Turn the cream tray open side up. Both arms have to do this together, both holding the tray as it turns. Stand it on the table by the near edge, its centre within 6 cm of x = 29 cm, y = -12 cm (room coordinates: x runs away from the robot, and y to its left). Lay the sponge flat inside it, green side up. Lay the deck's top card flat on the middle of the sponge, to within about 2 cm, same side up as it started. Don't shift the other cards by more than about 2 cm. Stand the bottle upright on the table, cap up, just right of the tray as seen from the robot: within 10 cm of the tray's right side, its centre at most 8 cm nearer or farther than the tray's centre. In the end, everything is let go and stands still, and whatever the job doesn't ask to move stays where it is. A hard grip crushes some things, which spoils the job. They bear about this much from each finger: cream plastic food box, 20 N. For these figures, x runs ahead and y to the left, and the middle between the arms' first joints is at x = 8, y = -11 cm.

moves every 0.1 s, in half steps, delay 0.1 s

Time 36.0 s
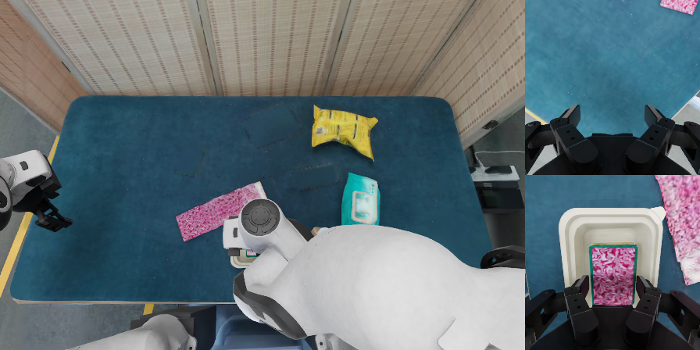C568 R497705280500600500499500600061e541550233 L372671298500600500560500420084e423549209

hold
hold
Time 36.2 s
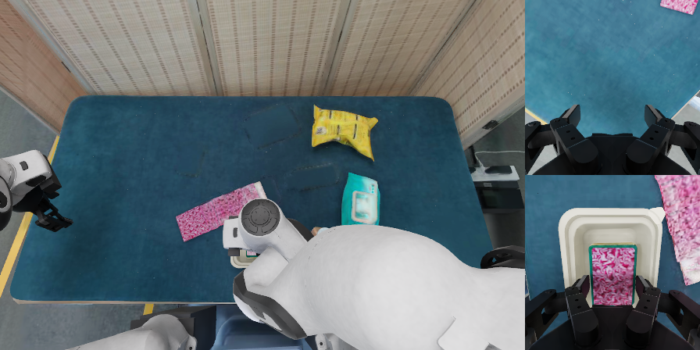C568 R497705281500600500499500600061e541550233 L372671298500600500560500420084e423549209

R500492500
R500480500
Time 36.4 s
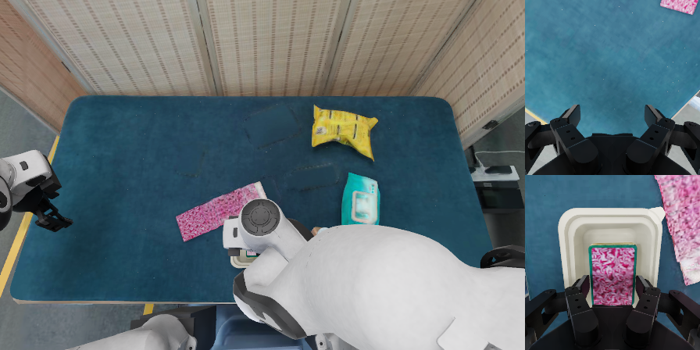C568 R497705281500600500499500600061e541550233 L372671298500600500560500420084e423549209

R495452507500500500505
R488432511500500500505
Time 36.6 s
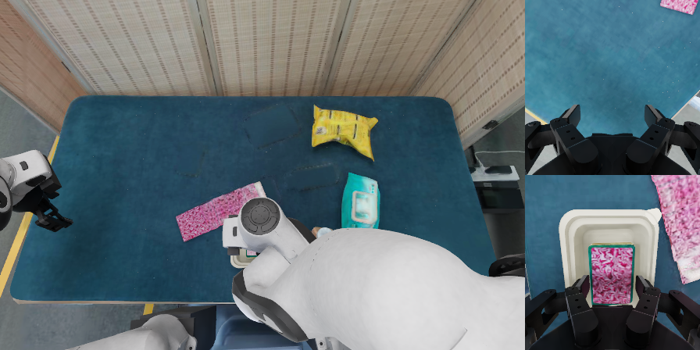C568 R497702281500600501499499600062e543550230 L372671298500600500560500420084e423549209

R477422524498500501516
R471424534497500499513
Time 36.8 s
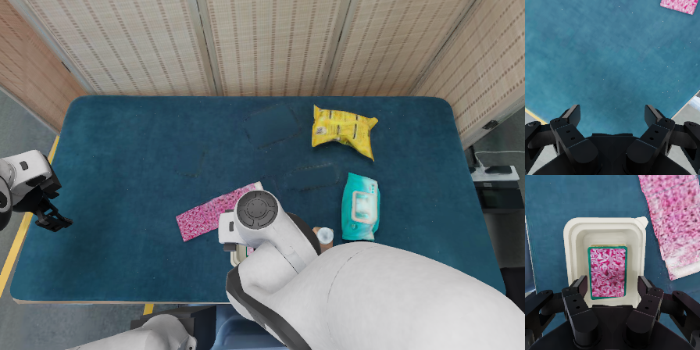C568 R495695283499600501499499600068e547549223 L372671298500600500560500420084e423549209

R475446534497500499515
R483462523499500498507
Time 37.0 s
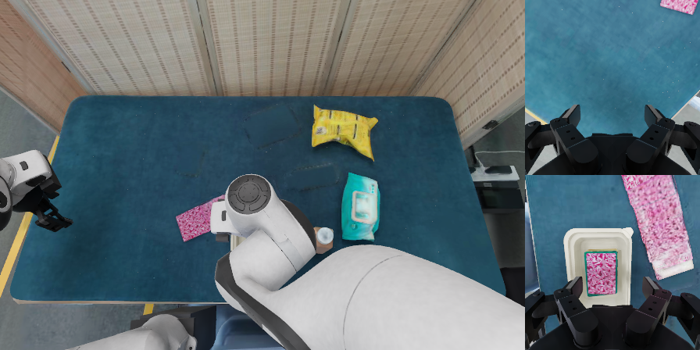C568 R492687287499600501499499600079e550549220 L372671298500600500560500420084e423549209

R497486506500500500506
R500494500
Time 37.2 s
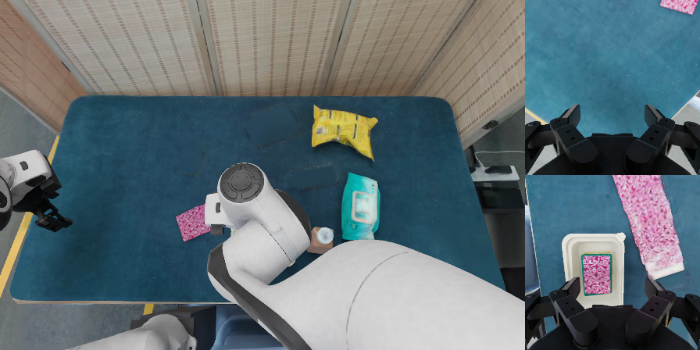C568 R490684289500600500499500600085e550549220 L372671298500600500560500420084e423549209

hold
hold
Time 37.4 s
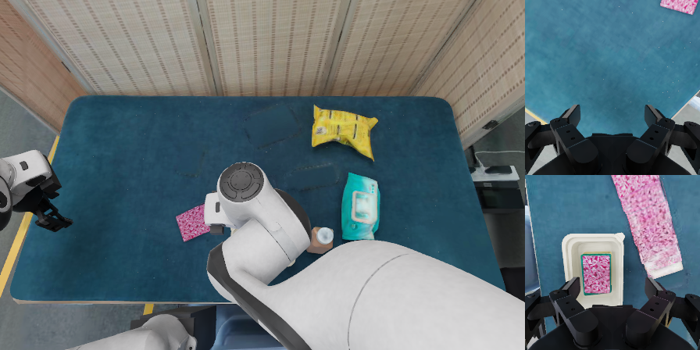C568 R490684289500600501499499600085e550549219 L372671298500600500560500420084e423549209

hold
hold
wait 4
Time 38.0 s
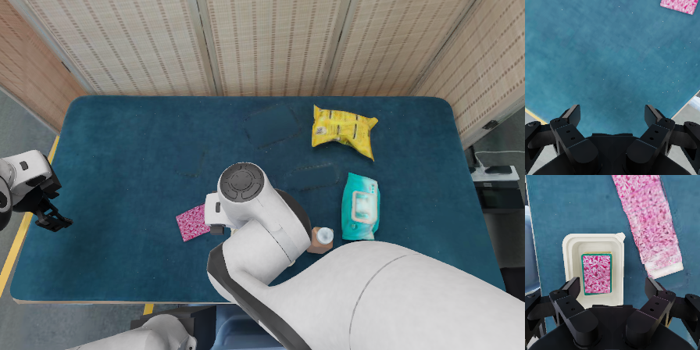C568 R490684289499600500499500600085e550549219 L372671298500600500560500420084e423549209

hold
hold
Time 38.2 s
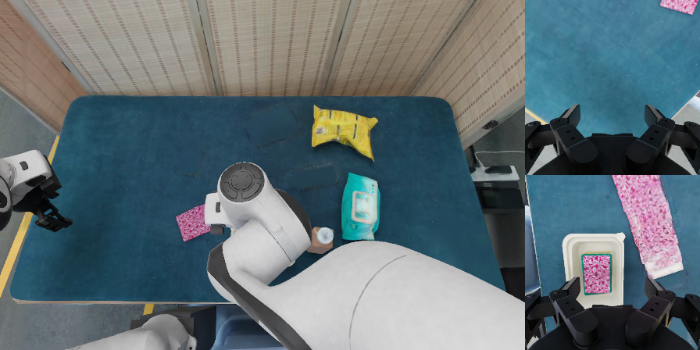C568 R490684289499600500499500600085e550549219 L372671298500600500560500420084e423549209

hold
hold
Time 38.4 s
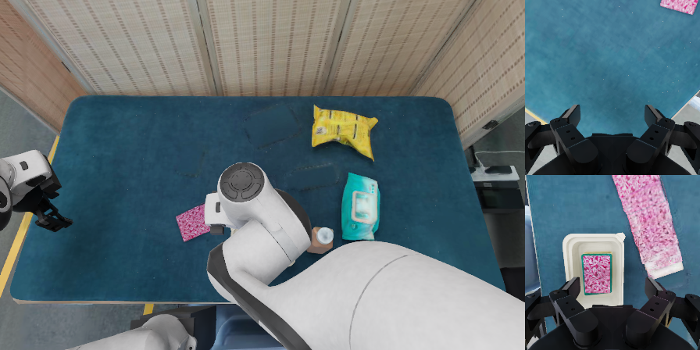C568 R490684289499600500499500600085e550549219 L372671298500600500560500420084e423549209

hold
hold
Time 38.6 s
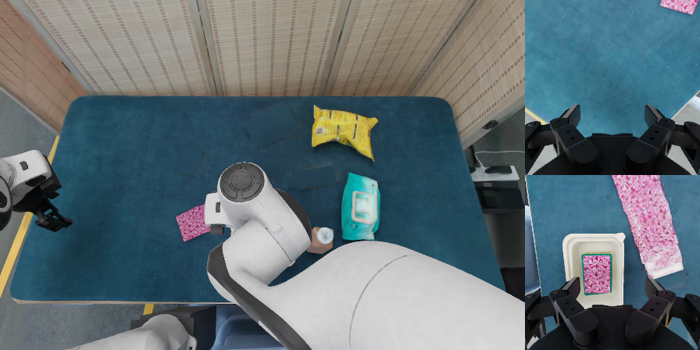C568 R490684289499600500499500600085e550549219 L372671298500600500560500420084e423549209

done
